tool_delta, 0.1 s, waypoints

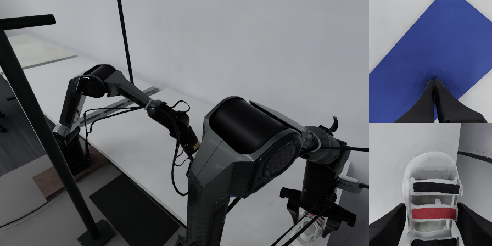R 304 486 262, 14 98 -13, 75 -19 -64, 54. L 78 551 482, 43 90 -6, -52 19 -83, 0. Camera 569, 0 57 82, 100 0 0

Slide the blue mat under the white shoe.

R500500500500500499460 L474526507494491503500
